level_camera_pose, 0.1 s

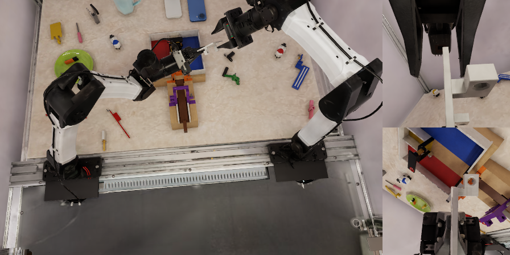R 80 668 471, -61 78 13, 41 45 -79, 40. L 35 716 466, 91 -15 38, 41 42 -81, 4. Camera 912, 0 96 28, 100 0 0
R520667368439578513541545421040 L509679367591485538541542419004

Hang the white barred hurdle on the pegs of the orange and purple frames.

R519671368441580512541542419040 L509679367591486538541542419000
